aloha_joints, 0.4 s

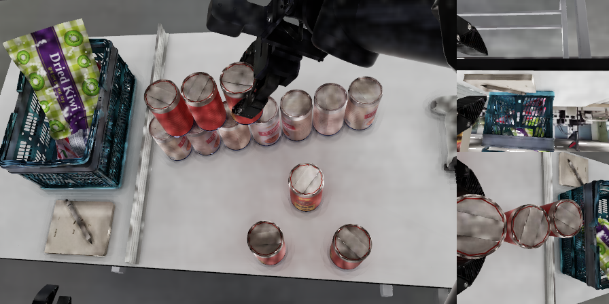R joints 74 -149 -42 -77 -70 4 38, 528 -110 219, 3 53 -84, 100 -6 0, 64. L joints 43 35 -29 -94 126 -24 -44, 183 289 32, 95 -4 -31, 31 -2 95, 54. Camera 145 -206 866, 38 16 -91, 3 -99 -16
[0.747, 0.612, -0.501, -1.637, 2.193, -0.420, -0.773, 0.54, 1.296, -2.598, -0.734, -1.349, -1.223, 0.073, 0.668, 0.65]

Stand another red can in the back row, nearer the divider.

[0.747, 0.612, -0.501, -1.637, 2.193, -0.420, -0.773, 0.55, 1.215, -2.495, -0.683, -1.628, -1.201, 0.125, 0.522, 0.49]
